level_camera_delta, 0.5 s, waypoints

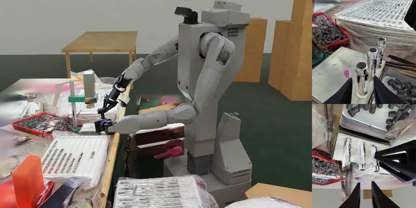R -321 708 1830, -52 81 -26, 42 -3 -91, 15. L -354 779 1777, -47 25 85, 87 -2 49, 28. Camera 840, 0 34 94, 100 0 0

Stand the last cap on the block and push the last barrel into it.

R521483584501501500499 L526484454500500500499
